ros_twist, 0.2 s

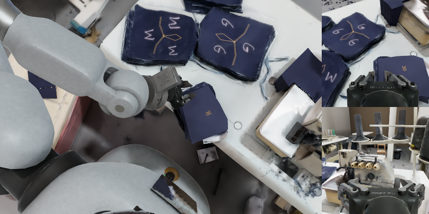R 296 -353 207, 94 22 -27, 22 -97 -1, 102. L 333 113 79, 51 -29 -81, -49 -87 0, 25. Camera 100 35 1043, 14 12 -98, 63 -78 0

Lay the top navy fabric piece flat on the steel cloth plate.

right_twist: {linear: {x: 0.000, y: 0.000, z: 0.000}, angular: {x: 0.00, y: 0.00, z: 0.00}}
right_gripper: {position: 0.102}
left_twist: {linear: {x: 0.001, y: -0.001, z: 0.000}, angular: {x: 0.00, y: 0.00, z: 0.00}}
left_gripper: {position: 0.026}
